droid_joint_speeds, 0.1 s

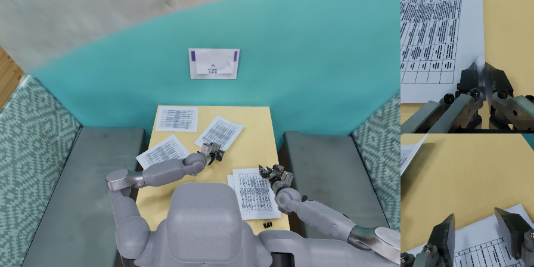R joints -36 -3 -32 127 105 10 25, 461 -313 76, 79 15 -59, -5 -95 -30, 45. L joints 1 -61 52 -99 -90 23 -36, 565 -96 53, 59 -51 -62, -54 -82 17, 9. Camera -83 -5 1198, 56 4 -83, 4 -100 -2

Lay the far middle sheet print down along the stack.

[0.05, 0.28, 0.03, -0.02, 0.51, 0.21, -0.01, 0.48, 0.08, 0.42, -0.04, -0.30, -0.11, 0.00, 0.46, 1.00]
